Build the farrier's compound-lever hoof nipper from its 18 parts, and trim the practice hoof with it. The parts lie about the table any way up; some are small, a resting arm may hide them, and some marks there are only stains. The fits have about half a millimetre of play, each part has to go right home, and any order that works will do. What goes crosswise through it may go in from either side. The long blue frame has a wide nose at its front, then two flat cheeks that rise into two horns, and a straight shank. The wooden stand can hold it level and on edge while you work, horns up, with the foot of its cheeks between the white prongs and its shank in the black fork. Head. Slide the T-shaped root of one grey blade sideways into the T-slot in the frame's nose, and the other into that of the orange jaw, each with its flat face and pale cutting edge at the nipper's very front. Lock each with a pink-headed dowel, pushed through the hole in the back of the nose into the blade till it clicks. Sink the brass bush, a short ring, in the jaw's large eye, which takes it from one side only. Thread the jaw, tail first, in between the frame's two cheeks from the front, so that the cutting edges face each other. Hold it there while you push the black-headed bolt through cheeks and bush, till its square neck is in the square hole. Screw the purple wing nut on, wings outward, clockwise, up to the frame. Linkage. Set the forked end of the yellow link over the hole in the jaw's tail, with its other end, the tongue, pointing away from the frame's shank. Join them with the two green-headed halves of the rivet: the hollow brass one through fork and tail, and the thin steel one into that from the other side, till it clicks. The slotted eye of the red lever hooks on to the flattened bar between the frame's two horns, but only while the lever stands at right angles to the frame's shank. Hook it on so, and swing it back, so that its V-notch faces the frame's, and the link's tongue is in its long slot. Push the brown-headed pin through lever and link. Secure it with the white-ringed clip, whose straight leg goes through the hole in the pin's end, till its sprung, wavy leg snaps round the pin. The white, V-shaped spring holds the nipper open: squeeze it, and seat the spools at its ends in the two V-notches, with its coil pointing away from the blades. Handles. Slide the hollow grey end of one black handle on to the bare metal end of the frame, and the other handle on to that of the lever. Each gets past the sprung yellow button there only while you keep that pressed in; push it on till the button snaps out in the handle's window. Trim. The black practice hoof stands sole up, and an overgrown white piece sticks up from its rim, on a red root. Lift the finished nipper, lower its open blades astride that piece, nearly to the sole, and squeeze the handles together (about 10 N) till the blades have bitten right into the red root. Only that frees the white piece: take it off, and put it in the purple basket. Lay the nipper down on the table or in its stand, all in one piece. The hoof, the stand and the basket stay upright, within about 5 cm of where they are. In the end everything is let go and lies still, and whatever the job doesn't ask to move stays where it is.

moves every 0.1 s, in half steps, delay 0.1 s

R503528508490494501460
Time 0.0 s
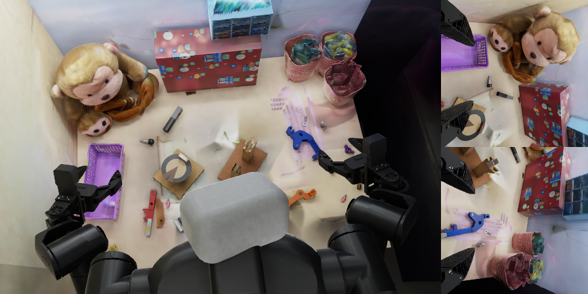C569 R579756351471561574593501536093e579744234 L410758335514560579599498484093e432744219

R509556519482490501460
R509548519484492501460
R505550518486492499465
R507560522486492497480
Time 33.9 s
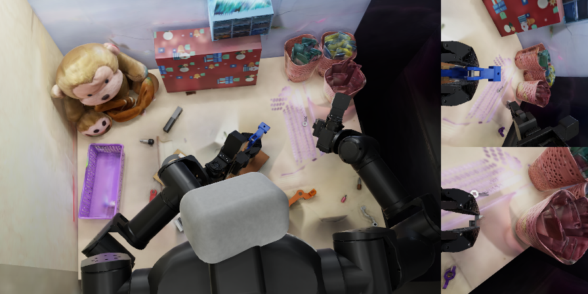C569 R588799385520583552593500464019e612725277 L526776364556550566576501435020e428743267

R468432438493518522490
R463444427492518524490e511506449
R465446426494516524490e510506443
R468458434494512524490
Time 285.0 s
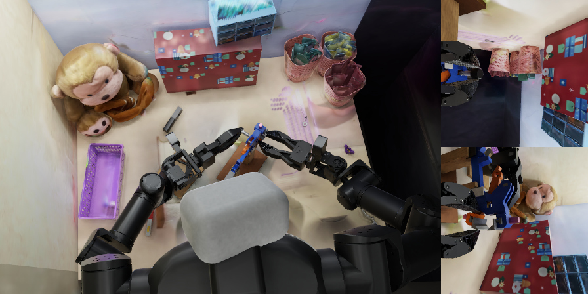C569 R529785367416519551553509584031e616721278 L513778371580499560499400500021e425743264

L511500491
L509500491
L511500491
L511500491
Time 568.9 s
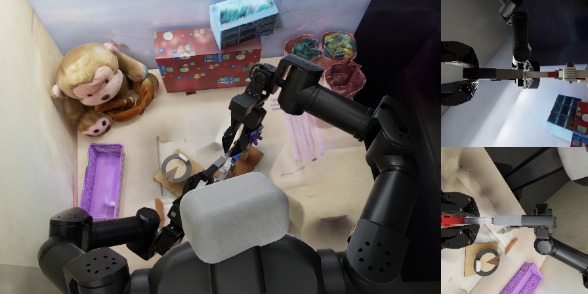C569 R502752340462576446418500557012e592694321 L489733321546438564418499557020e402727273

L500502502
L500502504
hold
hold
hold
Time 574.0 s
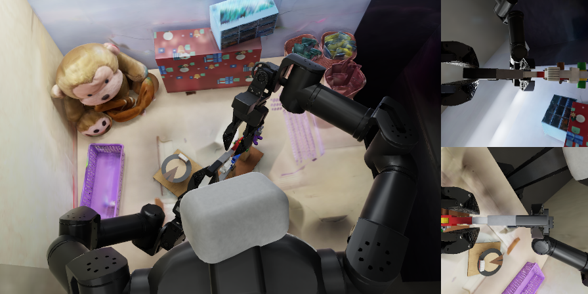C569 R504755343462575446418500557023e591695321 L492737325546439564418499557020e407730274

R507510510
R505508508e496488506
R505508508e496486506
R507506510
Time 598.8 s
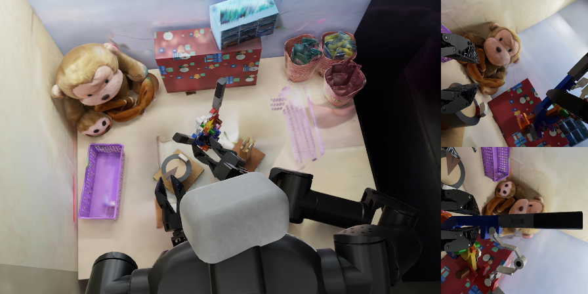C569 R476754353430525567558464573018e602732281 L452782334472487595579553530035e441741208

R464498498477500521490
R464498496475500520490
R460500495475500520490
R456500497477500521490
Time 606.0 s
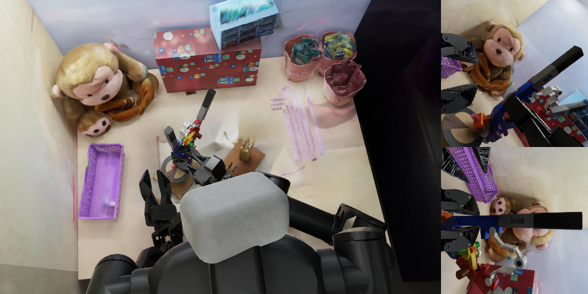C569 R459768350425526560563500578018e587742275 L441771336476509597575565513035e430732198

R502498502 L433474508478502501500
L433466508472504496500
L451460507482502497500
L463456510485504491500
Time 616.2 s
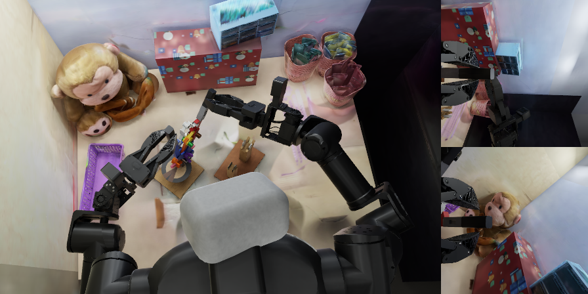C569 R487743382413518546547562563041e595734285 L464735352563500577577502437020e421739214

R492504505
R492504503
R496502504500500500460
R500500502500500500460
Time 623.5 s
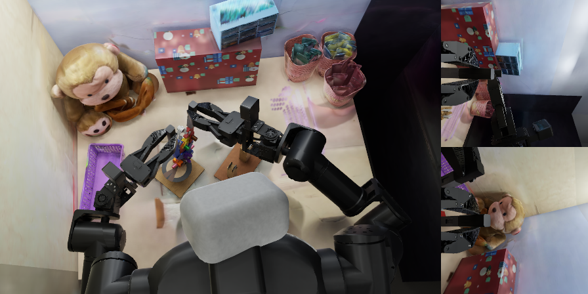C569 R475735370418523552557525578022e595735285 L464735352563500578577502437020e421739215

R526520532475498518490e488510493 L502504502
R524520530475498518490 L502504502
R513514519483500511490
R509514513485500509490
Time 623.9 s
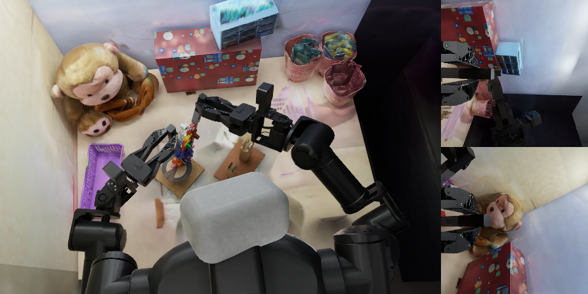C569 R480738377415521549552544573022e593735285 L465735353563501577577502437020e421739215

R509514513485498511490 L500504502
R509516513485498511490
R505512508490498507490
R502508502494498504490
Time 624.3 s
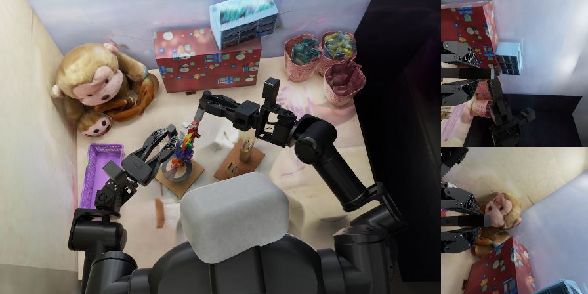C569 R483741380414519547549554568022e593736285 L465735353563501577577502437020e421740215

R500508500494498504490
R500508500494498506490
R500508502494498506490
R500508502492498505490
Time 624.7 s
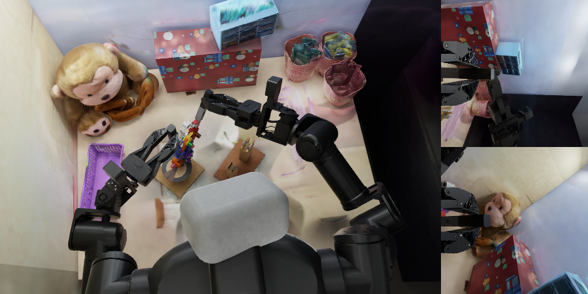C569 R484742382413518546548557567022e592736285 L465735353563501577577502437020e421740215

R500508500492498503490
R500508500494498504490
R498506496
R496504494
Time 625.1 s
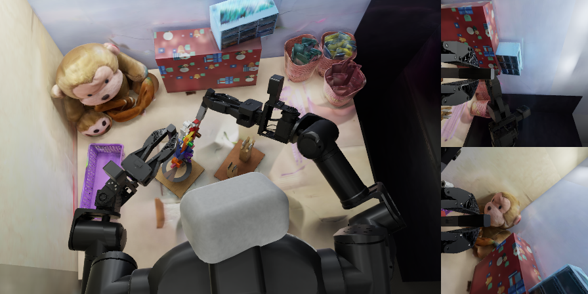C569 R485743383413518546546561564022e592736286 L465735353563501577577502437020e421740215

R496502494
R496502494
R496502494
R496502494
R496502494
R496502496
R496500496 L500496500
R496498496 L500494500
R498498498 L500492500
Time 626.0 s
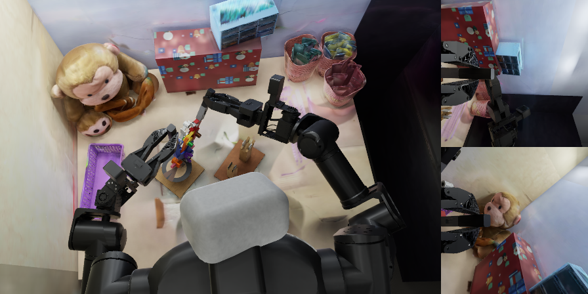C569 R485743383413518545546562564022e592736286 L465735353563501577577502437020e421740216

R502498500500500500490 L498492498
R504498500 L498492498
R506498504500502500490 L498492498
R508498507 L496492498
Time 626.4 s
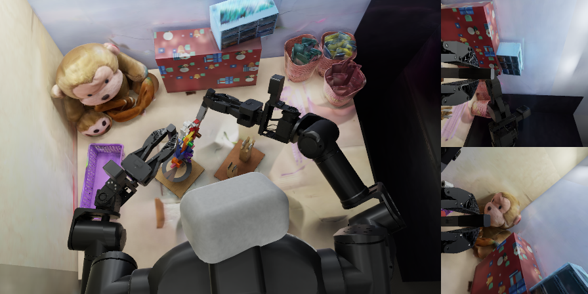C569 R485743383413518545546562564022e592736286 L465735353563502578577502437020e421740216

R510498507500504500490 L496492498
R508496507 L498492498
R506496504 L500492498
R504496504 L500492500
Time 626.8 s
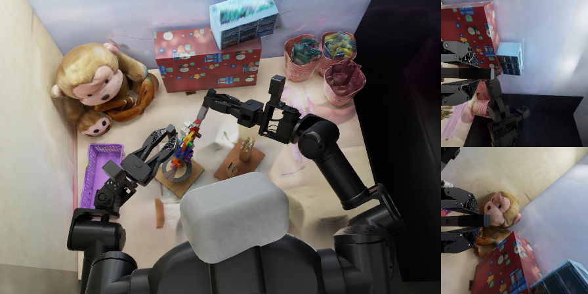C569 R485744383413518546546562563022e592736285 L464735353563502577577501437020e421739215

R504496504 L500492500
R504496506 L500494500
R504496504 L500494500
R504496504 L500494500
R502496504 L500494500
R502498504
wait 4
R502500502 L502500502
R504502504 L502502504
R504502506 L504502506
R506502506 L506502506
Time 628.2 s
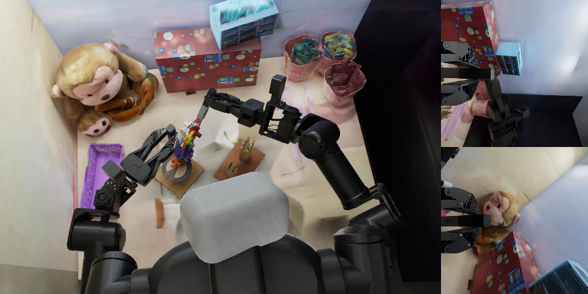C569 R486743384413518547546562563022e592736286 L465734353563501577577502437020e421739216

R506502506 L506502506
R506502504 L506502506
R504504502 L504502504
R502504500 L502502502
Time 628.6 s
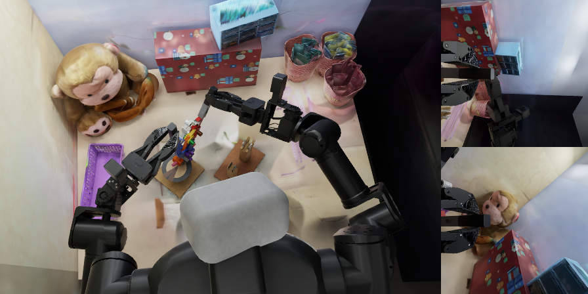C569 R487743385413517547547562563022e592735286 L465734354563501577577502437020e421740217

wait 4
R500500500 L500500502
R500498500 L500498500
R500492498 L500494500
R498490498 L500490500
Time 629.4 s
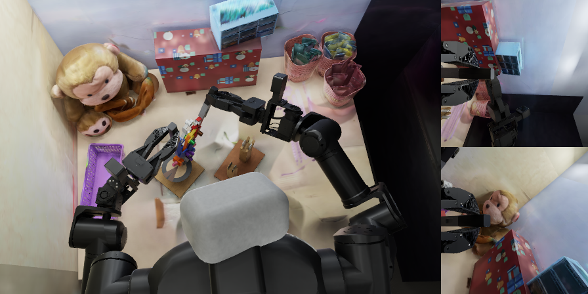C569 R487743385413518547547562563022e592735286 L466734354563501577577502437020e421740217

R498484500 L498484500
R498480500 L498480500
R498476500 L500476500
R500476500 L500476500
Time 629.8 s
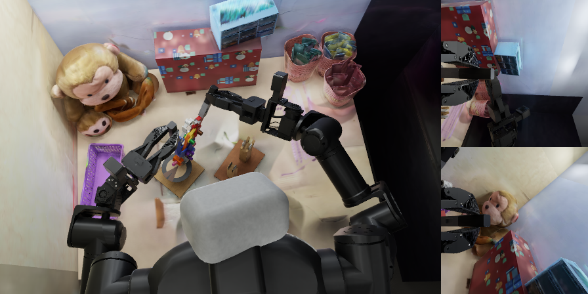C569 R487741385413518547547562563022e592735287 L466732354563502577577501437020e421740217

R500472500 L500472500
R498468500 L500470500
R498462500 L500462500
R498458498 L500458498
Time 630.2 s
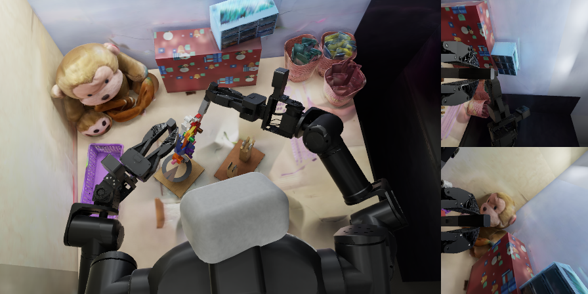C569 R487736385414518547547562563022e593734288 L466727354563502577577501437020e420740218

R498470498 L500472498
R498486500 L500488500
hold
hold
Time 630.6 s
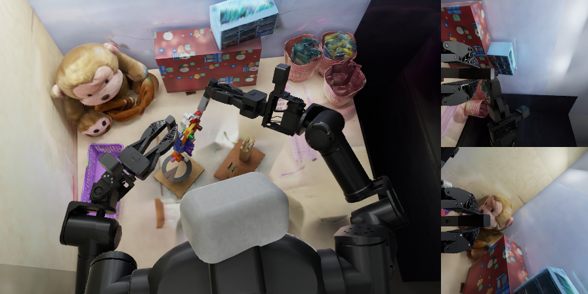C569 R487732385413518547547562563022e593733289 L466723354563501577577502437020e419740219

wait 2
R498500498500498500519
R498500498500498500519
R500498498500500500517
R500500498500500500507
hold
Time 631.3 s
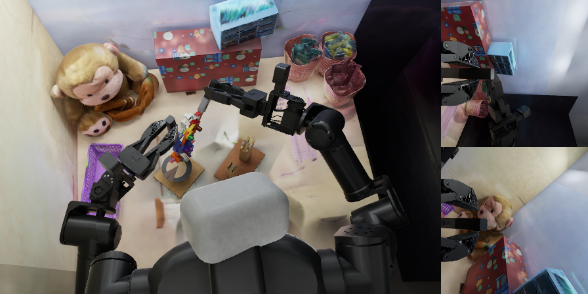C569 R487731385413518547547562563038e593733289 L466723354563501577577502437020e419740219

hold
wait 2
R512500495
R525496488
R535492482
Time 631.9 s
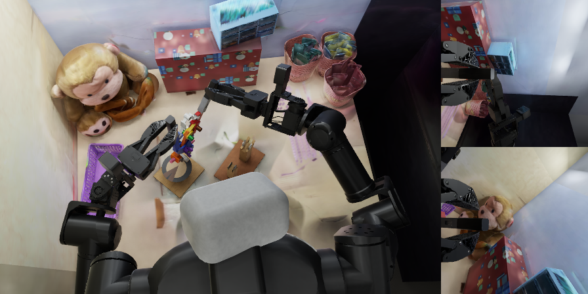C569 R488732384413518546547562563039e594733288 L466723354563501577577502437020e419740219

R537492478
R516482463510502497500
R493472447520504493500
R472494438522502493500
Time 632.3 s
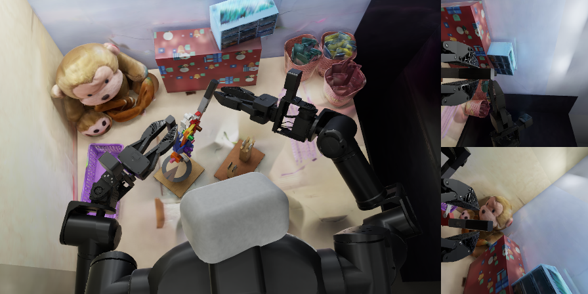C569 R493728379414517549549558566039e599733282 L466723354563501577577502437020e419740219

R466524442522502493500
R462538441518500493500e486528443
R458540441516500495500e482528445
R459538445516502495500
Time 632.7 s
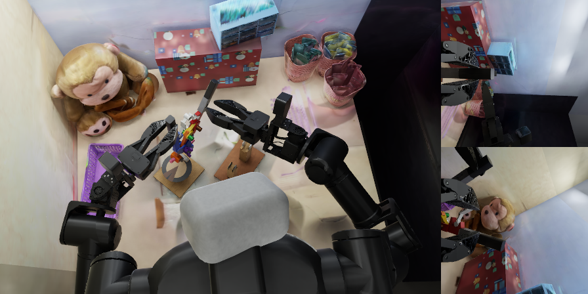C569 R488732369416513553553543573039e599737272 L466723354563501577577502437020e419740219

R458544443514502495500
R457544447516500495500
R457548447516500495500
R459550451514502495500
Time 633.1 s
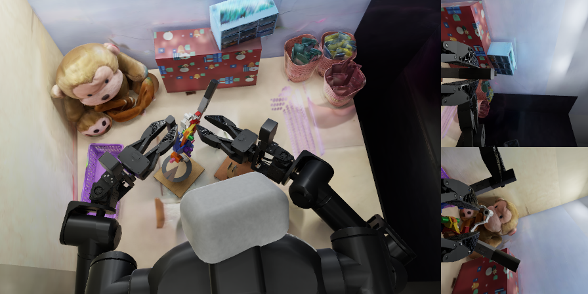C569 R481739360418509557557530577039e596740263 L466723354563501577577502437020e419740219

R457552451514502495500
R461550457516502495500
R466548462512502495500
R476538472508502497500
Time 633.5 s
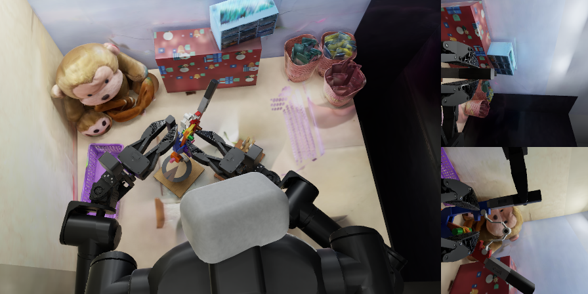C569 R473748351419504559559517579039e592743257 L466723354563501577577502437020e419740219

R481528481508502497500e477510478
R485524485510502497500e479508483
R485520485508500499500
R487520489506500496500
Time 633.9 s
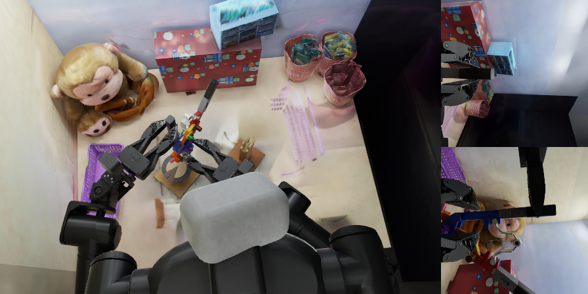C569 R470753348420501560560510579039e588744254 L466723354563501577577502437020e419740219

R489514491
R492510493504502498500
R494508496
R492512493504500498500
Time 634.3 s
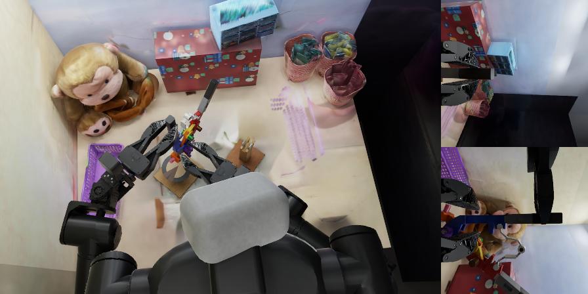C569 R468756346421501561561505579039e587745253 L466723354563501577577502437020e419740219

R492510495
R492510495504502500500
R496504498
R498504498
